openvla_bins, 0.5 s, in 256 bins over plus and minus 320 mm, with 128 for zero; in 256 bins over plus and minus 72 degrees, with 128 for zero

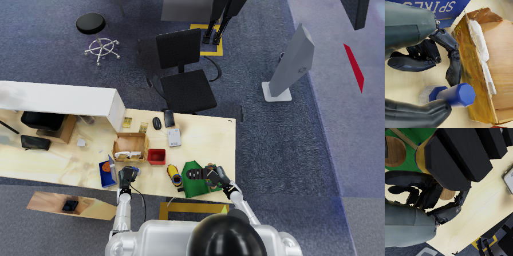R 85 271 1204, -86 19 47, -1 -93 37, 55, tips 23 89 131, 2 165 142, -23 94 76, -48 99 82, -69 120 74. L -360 255 1293, 61 -42 67, 74 60 -30, 16, tips 20 -65 81, 8 -129 134, -18 -101 65, -33 -120 76, -54 -128 64. Camera 1357, 2 -45 -89

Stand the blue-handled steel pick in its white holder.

128 128 128 128 128 128 13 128 128 128 128 128 128 128 128 128 128 128 128 128 128 128 128 128 128 127 127 128 90 128 128 128 128 123 130 128 128 128 128 128 128 128 128 128
